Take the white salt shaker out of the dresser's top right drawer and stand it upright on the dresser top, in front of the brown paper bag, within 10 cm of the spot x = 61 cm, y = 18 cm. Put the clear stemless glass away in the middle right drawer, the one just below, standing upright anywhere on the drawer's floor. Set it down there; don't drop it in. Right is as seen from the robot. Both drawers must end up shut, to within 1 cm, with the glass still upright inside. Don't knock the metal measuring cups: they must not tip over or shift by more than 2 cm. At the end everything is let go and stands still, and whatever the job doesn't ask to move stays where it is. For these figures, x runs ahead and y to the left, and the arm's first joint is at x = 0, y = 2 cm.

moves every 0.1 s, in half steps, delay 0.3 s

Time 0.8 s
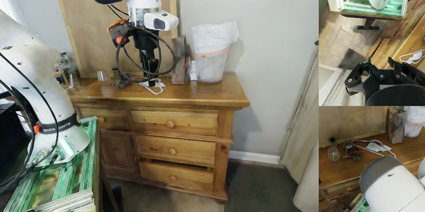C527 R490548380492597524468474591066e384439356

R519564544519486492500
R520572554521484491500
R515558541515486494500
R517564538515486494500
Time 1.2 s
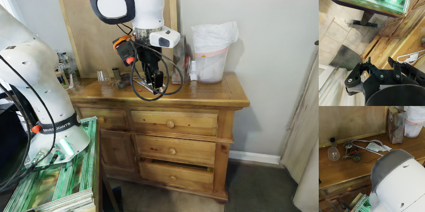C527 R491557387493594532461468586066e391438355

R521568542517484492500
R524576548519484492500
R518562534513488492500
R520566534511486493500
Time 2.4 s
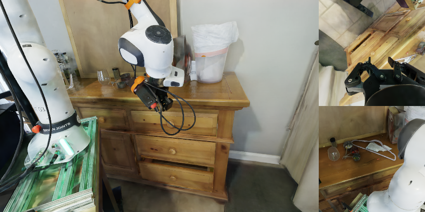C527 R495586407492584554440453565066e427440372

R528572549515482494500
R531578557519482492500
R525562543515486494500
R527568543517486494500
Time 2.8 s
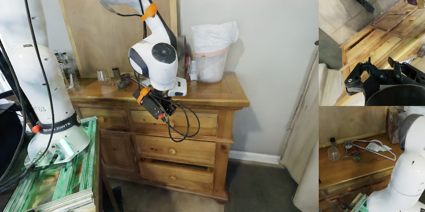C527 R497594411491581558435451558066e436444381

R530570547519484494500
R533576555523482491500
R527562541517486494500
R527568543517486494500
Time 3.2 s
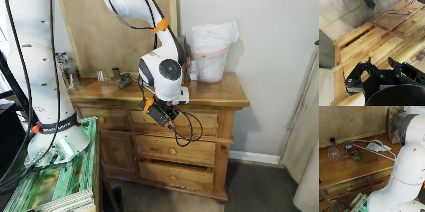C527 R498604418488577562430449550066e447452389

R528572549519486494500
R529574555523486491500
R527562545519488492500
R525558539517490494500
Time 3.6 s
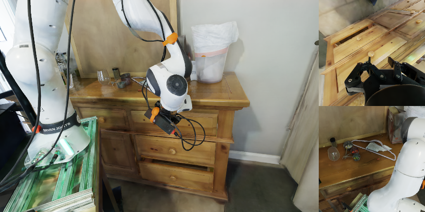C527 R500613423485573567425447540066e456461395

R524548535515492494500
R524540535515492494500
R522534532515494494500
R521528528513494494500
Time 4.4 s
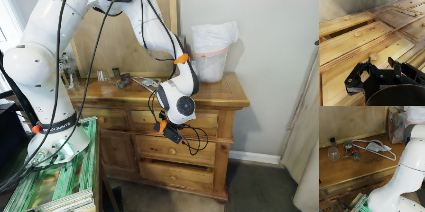C527 R503627432480566572420447527066e467476399

R515514522512498497500
R514510518510498497500
R514506514508500497500
R511502511508500497500
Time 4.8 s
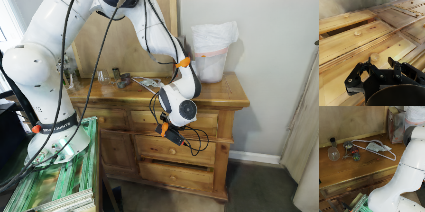C527 R503630433479565573419446524066e468478399

R511498511508502497500
R511496511508502497500
R509496511508502497500
R509496507506502497500
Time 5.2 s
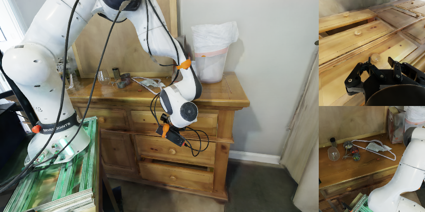C527 R504631434479564574419447523066e469480399

R504498504
hold
hold
hold
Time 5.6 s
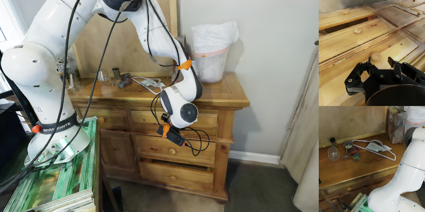C527 R505630435480562576418447523066e470480398

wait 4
R500520520
R501538542
R500548550
R498554549
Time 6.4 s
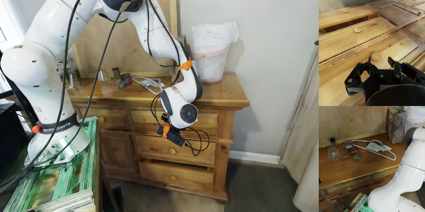C527 R505630436481562576418447522066e470481399

R498550534494498499500
R499544526494498499500
R502530514494498497500
R504522504494500497500
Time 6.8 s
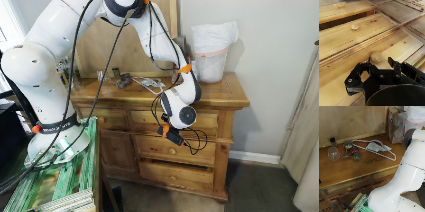C527 R504636444480560578419445521066e471486401

R506514497492500497500
R505510495492500497500
R504510496492500497460
R504508496494500497460
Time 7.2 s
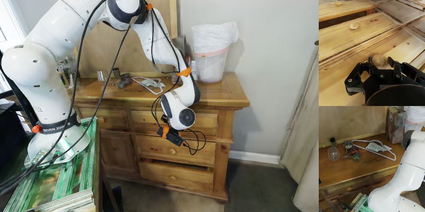C527 R504638446480560578419445521066e472488402

R500506498494500499460
R500504500496500498460
R496502500498498500460
R496502500498498500460
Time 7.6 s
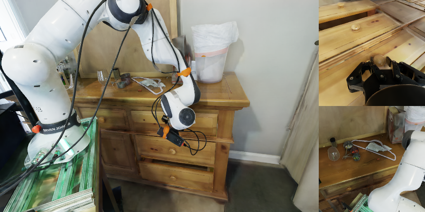C527 R505639445481562576418447522046e472488402

R496502500498498500460
R496502500
R496502500
R496502500
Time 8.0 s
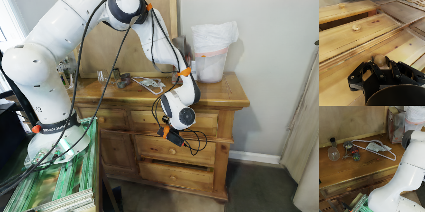C527 R505639445481562576418447522046e472488402

R496502500
R490502481
R485502461
R476502432
R469502405
R466502397
R461500376
R458502362
R455502356
R454502352
R454500350
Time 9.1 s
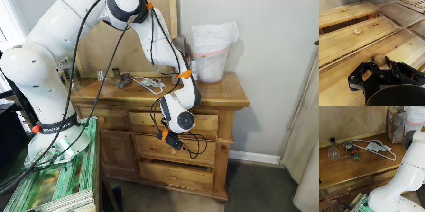C527 R503639436482561577418447522046e473487399

R455500354
R455500354
R457500354
R457500358
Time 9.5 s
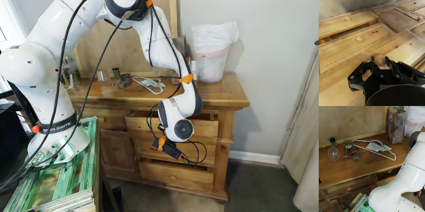C527 R499639422482561577418447522046e475486393

R457500358
R457500360
R460500366
R467500389
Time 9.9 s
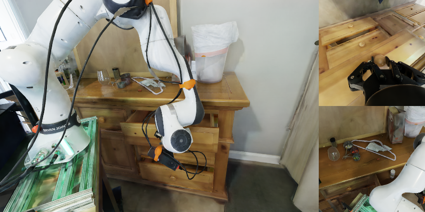C527 R495639408482561577418447523046e477486387

R468500401
R471500411
R474500418
R475500422
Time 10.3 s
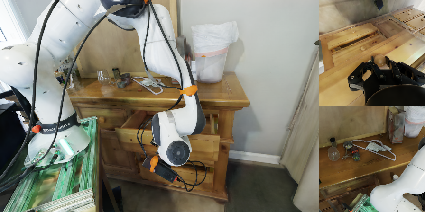C527 R491639395481562577418447523046e478486382

R477500426
R478500430
R478500434
R478500436
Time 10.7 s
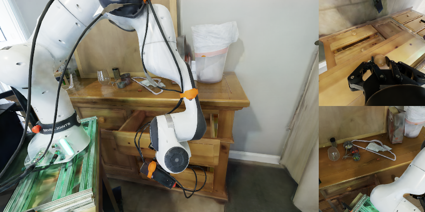C527 R490639390481562576418447523046e479487379

R478500436
R479500438
R481500444
R482500450
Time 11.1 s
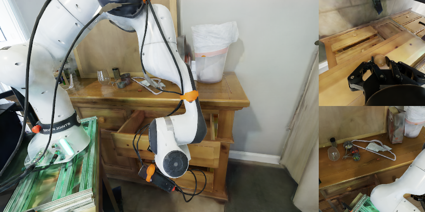C527 R489639387481562576418447523046e479487377

R484500454
R485500457
R485500457
R485500457
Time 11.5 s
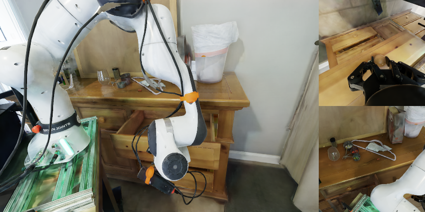C527 R488639385481562576418447523046e479487377

R485500457
R485500459
R485500459
R485500459
R485500459
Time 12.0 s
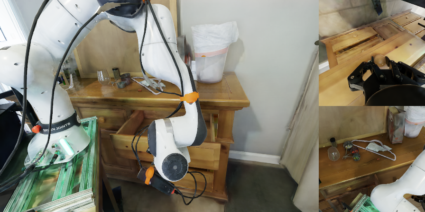C527 R488639385481562576418447523046e479487377

R485500459
R485500459
R485500459
R485500459
R485500459
R485500459
R500500500500500500490
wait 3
R500500500500500500520
R500500500500500500520
R500500500500500500520
R500498502500500500513
R500496504
R500496504
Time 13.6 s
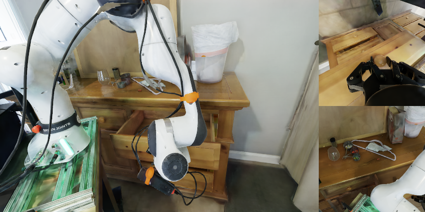C527 R488639384481563576418448523061e479487377

R500496504
R500496504
R500496504
R500496504
R500496504
R500496504
R504474485
R510452465500500502500
R510408463489496495500
R507368471480496488500
R500340502470494481500
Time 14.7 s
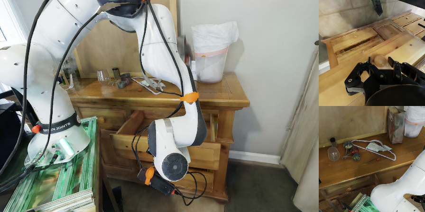C527 R489639383481563575418448523066e478484377

R488328532463494478500
R479364543472496485494
R470396566474496485494
R468428572474496485500
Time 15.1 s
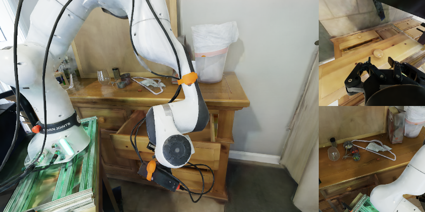C527 R493624378484573566413459525066e469471378

R469452564474498485500
R477472577474500485500
R482486589476500485500
R485498594476500485500
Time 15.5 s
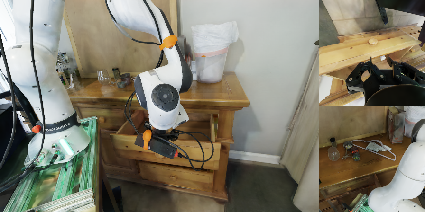C527 R491611389489584554408471526059e451453384

R488500570481502490500
R490504568480502488500
R494506569480502486500
R495508573478502486500
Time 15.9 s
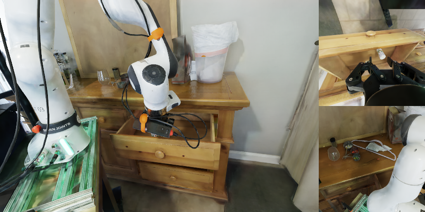C527 R489611402494590544405481526059e444449389

R495506563482500488500
R501506558485500490500
R506508548487502489500
R509510539487504491500
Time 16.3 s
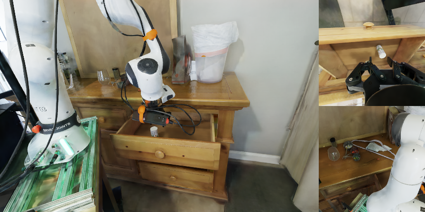C527 R488612412499593536404489526059e441449394

R508514535487504493500
R506516530487504493500
R507516523489504495500
R504516520489504495500
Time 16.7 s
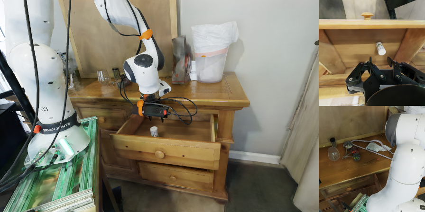C527 R488612419502595532403494525059e438450398

R506514517489504495500
R506514517491506495500
R504512520492506497500
R504512516494506497500
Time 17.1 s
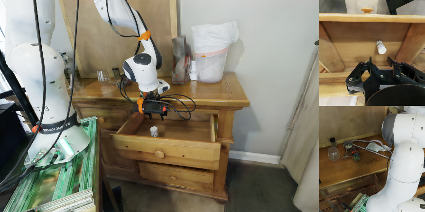C527 R488613422504596529403497524059e438451401

R505510509494504499500
R504510504494506499500
R506508499496506498500
R506508499496504498500
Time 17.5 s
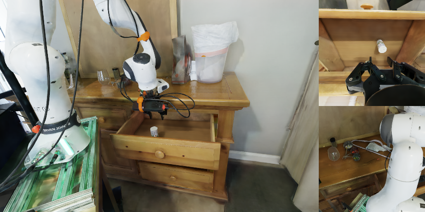C527 R488613425505596527403499524059e437452403

R504508500496504498500
R504508500
R500506502
R500504502
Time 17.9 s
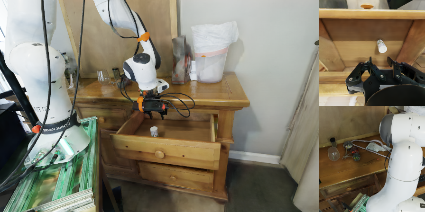C527 R488614425506596526403499525059e438452404

hold
hold
hold
hold
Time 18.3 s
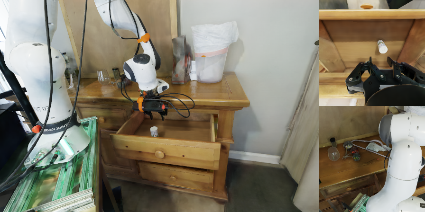C527 R488615425507597525403500526059e438453405

R478518505
R459538509
R459540509
R466558506
R481566506
